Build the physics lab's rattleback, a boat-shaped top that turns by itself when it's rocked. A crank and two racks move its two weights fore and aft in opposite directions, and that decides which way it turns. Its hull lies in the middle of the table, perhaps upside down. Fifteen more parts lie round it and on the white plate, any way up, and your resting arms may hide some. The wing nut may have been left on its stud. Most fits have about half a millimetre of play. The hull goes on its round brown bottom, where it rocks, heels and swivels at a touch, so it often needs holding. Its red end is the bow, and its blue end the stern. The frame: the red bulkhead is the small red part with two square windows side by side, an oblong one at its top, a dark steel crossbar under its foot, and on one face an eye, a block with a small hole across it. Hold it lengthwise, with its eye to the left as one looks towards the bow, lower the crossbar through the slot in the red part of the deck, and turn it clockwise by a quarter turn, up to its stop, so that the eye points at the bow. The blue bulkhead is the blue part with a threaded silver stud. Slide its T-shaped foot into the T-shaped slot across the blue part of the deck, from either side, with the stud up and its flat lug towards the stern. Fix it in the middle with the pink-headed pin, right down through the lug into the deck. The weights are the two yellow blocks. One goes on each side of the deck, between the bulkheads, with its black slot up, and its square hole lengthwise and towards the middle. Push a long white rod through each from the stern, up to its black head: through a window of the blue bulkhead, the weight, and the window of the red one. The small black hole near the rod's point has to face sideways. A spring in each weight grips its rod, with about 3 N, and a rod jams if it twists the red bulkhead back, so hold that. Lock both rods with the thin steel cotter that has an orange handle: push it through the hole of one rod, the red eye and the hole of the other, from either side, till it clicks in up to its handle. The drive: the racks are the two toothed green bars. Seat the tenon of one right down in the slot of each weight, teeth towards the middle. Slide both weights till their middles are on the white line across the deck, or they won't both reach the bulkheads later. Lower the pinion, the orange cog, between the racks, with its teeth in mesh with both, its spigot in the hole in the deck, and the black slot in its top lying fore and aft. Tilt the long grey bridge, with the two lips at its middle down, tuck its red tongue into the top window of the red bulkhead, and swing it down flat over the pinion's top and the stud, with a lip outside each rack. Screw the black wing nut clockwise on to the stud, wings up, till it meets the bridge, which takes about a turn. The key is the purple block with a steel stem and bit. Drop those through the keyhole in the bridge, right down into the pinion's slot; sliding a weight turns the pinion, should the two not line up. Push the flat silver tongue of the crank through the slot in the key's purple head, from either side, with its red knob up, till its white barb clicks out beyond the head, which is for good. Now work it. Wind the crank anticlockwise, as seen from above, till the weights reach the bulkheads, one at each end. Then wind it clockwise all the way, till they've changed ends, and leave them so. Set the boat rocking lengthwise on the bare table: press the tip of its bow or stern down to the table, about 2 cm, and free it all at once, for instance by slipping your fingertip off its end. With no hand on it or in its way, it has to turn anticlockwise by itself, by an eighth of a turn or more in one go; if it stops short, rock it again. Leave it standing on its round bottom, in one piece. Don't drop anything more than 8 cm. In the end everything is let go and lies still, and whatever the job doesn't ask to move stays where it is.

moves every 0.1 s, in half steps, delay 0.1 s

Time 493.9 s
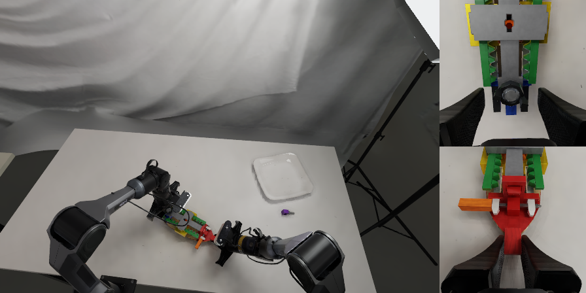C551 R503725320435569533545501589018 L459712343501600496462497407062

L504498500496358502500
L505498502496358502500
L506498504496356500500
L509496505497358499500
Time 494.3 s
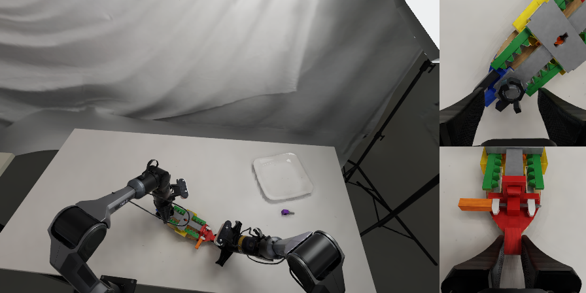C551 R503725320435569533545501589018 L458713342501600495539495408062

L510494506498358501500
L511494508498358501500
L510494511500356500500
L509494509500356500500
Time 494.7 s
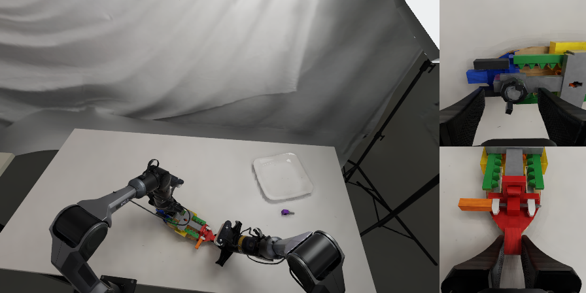C551 R503725320435569533545501589018 L458713342501600494592497461062

L507494510500356500500
L507494510500356500500
L507494510498358501500
L507494510500402500462
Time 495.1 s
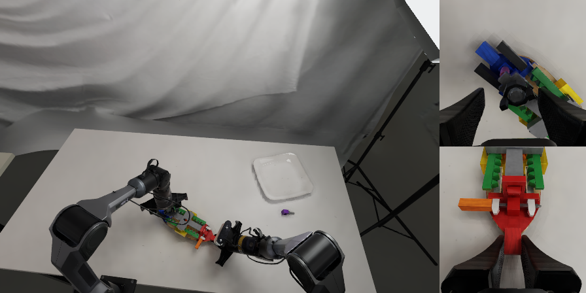C551 R503725320435569533545501589018 L458713342501600495592501538062

L504494509502448499463
L504494509504482498476
L501494506502494499490
L501494506502496499490
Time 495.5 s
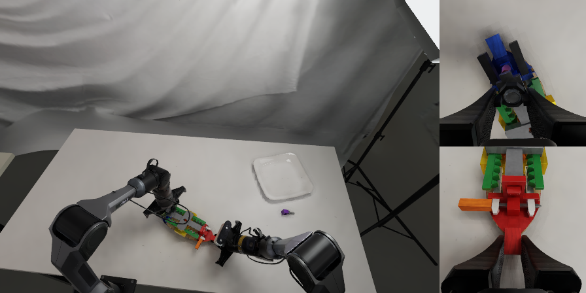C551 R503725320435569533545500589018 L459713343503600496576501565035

L501494506502498499490
L501494506
L501494506
L500494504
